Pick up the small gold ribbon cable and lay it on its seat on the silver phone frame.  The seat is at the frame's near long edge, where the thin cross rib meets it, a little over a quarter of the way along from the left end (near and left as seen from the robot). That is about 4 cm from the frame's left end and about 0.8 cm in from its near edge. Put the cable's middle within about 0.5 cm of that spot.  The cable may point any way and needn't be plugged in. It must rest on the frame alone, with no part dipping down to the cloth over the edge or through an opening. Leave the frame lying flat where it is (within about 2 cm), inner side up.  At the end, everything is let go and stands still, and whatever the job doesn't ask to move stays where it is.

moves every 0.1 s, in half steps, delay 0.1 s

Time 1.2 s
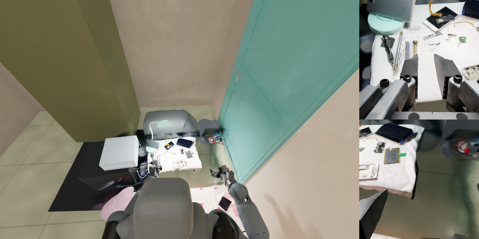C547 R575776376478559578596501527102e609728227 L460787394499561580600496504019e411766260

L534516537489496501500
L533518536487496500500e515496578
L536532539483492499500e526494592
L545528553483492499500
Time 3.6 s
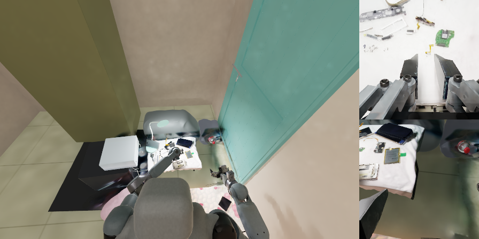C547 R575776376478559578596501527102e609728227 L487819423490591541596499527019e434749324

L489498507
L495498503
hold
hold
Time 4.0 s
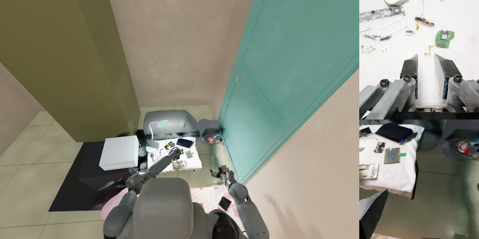C547 R575776376478559578596501527102e609728227 L486819424489590541596500527019e431745328

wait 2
L502506501
L503512502
L502514504e499482517
L502512504e495476522
L494510508
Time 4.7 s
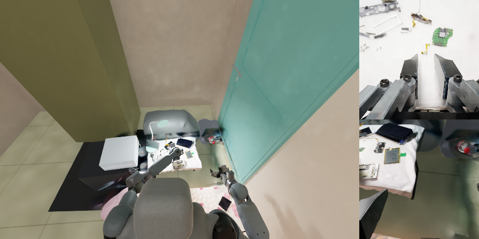C547 R575776376478559578596501527102e609728227 L487822425489591541596499527019e431743329

L498514503
L499512502
L500508500e498486512
L500506500e496484515
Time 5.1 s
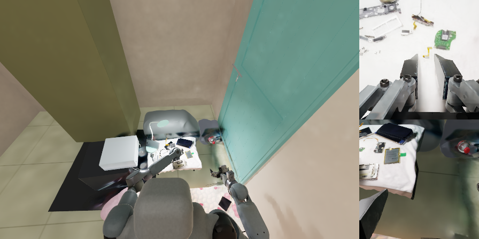C547 R575776376478559578596501527102e609728227 L487824425490591541596499527019e431742330

L496504502
L499504502
L500506500
L500504500
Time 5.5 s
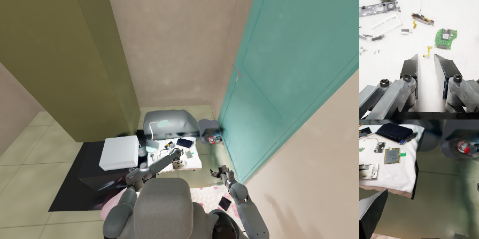C547 R575776376478559578596501527102e609728227 L486825425489590541596500527019e430740332

L501504498e500488510
L501506498e498486512
L500500500
L500500500
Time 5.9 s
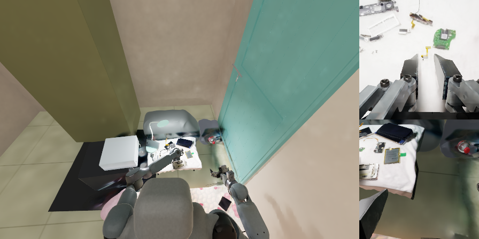C547 R575776376478559578596501527102e609728227 L487825425489590541596499527018e430738333

hold
hold
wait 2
L501500498500500500494
L501500498500500500494
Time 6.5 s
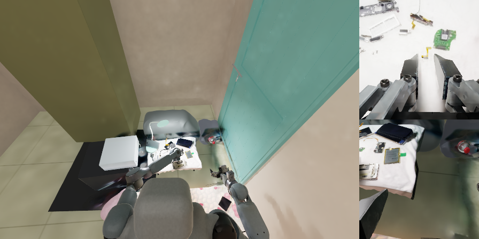C547 R575776376478559578596501527102e609728227 L487825425489590541596500527017e430738333

L500500500500500500491
L500500500501500498492
L501500498501500498494
L501500498500500500495
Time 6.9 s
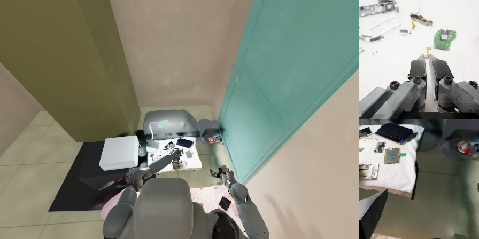C547 R575776376478559578596501527102e609728227 L487825426489590541596499527006e430738333

L503500500500500500495
L503500500500500500495
L500500500500500500504
hold
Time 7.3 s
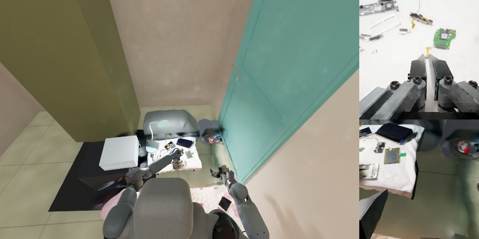C547 R575776376478559578596501527102e609728227 L487825425489590541596499527006e429738333

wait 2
L500490500
L500480500
L505474494501508498500
L510474487501516498500
L516478467500528500500
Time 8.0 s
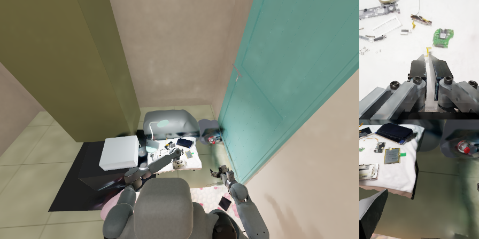C547 R575776376478559578596501527102e609728227 L487821424491590542598500522006e425737333

L527482450500538500500e440486496
L530488440501542498500e437482496
L527490440500542500500
L527494440500540500500
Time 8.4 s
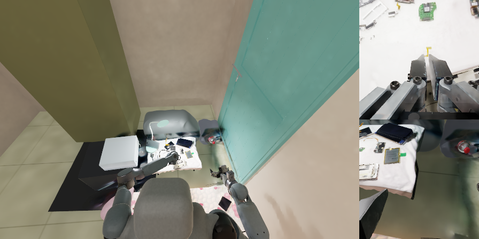C547 R575776376478559578596501527102e609728227 L491819413503591542600500494006e415735332

L529494441501540498500
L519496464500524500500e473470509
L515498468500520500500e479464517
L516496470503526500500
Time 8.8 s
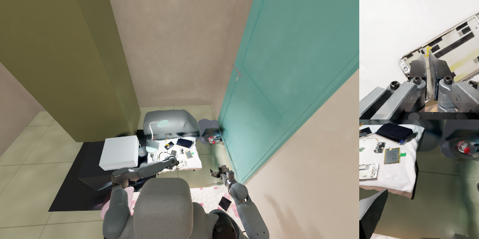C547 R575776376478559578596501527102e609728227 L496819404512591540597499474006e408732331

L510504465502526501500
L507502478502514501500
L508500483500510500500e495466519
L509502482500512500500e494456523
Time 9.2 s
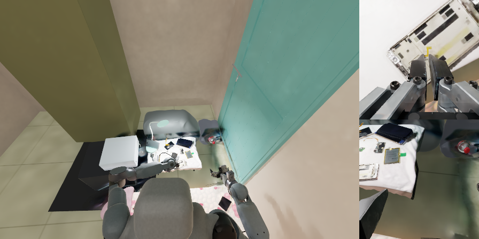C547 R575776376478559578596501527102e609728227 L498820398517591539593499462006e405727332

L503502487502514501500
L504504485502512501500
L504502485502510501500
L507502485500510500500e500468516
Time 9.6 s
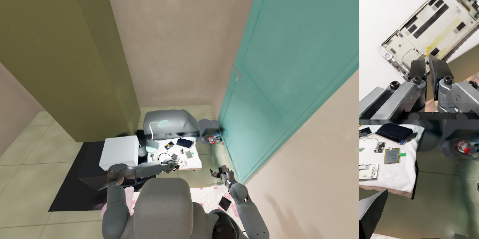C547 R575776376478559578596501527102e609728227 L499821395519591538589500455006e404722335

L506502487500510500500e501462521
L502500494502508501500
L504500495
L502498497
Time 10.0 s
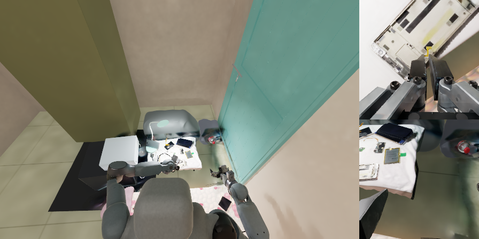C547 R575776376478559578596501527102e609728227 L499821393521591537587500451006e404718337

L503498500
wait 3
L498502499
L494504498
L494508498
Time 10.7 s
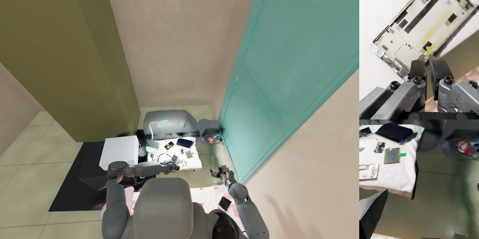C547 R575776376478559578596501527102e609728227 L499821394521590537587500450006e404718337

L495512496e507482511
L497512498e509478515
L495508503
L498504503
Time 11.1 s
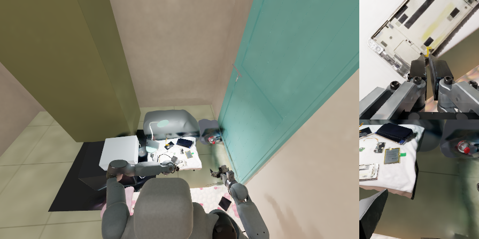C547 R575776376478559578596501527102e609728227 L498823393522590537587500450006e404716338

hold
hold
hold
L500500500500500500514
L500500500500500500507
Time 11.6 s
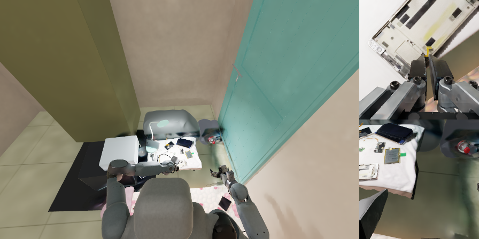C547 R575776376478559578596501527102e609728227 L498824393521590537587500450007e404716338

hold
hold
hold
hold
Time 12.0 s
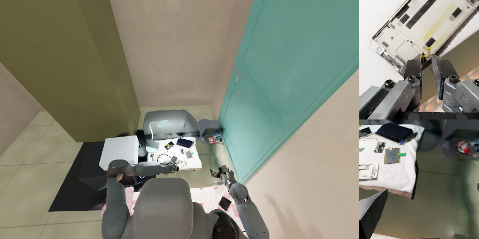C547 R575776376478559578596501527102e609728227 L498824393521590537587500450013e404715338

L500492500
L500484500
L498472499
L500464497
L499446492e485460509
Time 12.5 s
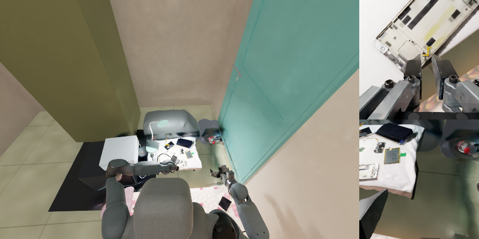C547 R575776376478559578596501527102e609728227 L497820393521591537587500450013e403712339

L497432485e479450507
L489428478
L483436466
L493462477
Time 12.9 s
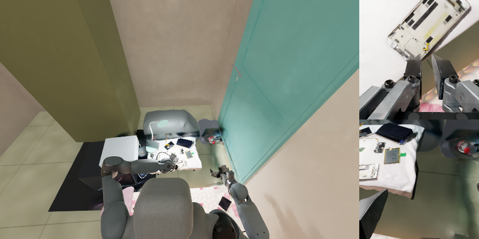C547 R575776376478559578596501527102e609728227 L495808390521591537587500451013e399706339

L505484491
L502496497
L501498498
hold
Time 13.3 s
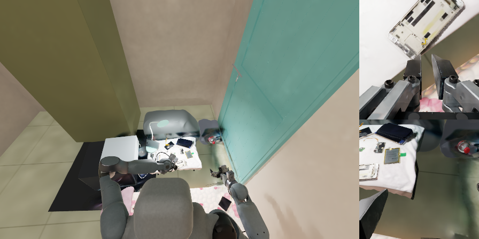C547 R575776376478559578596501527102e609728227 L495805388521590537587500450013e396704338

hold
hold
hold
hold
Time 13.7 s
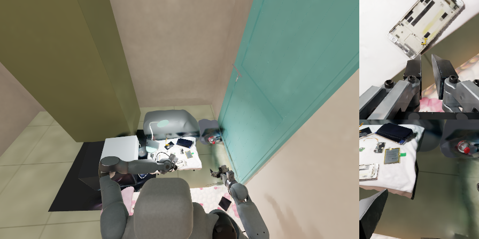C547 R575776376478559578596501527102e609728227 L495805388521590537587500450013e396704338

hold
hold
hold
hold
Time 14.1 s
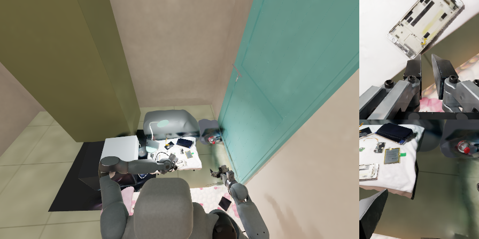C547 R575776376478559578596501527102e609728227 L495805388521590537587500450013e396704338

hold
hold
hold
hold
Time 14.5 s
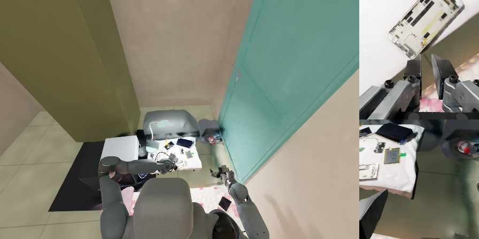C547 R575776376478559578596501527102e609728227 L495805388521590537587500450013e396704338

done
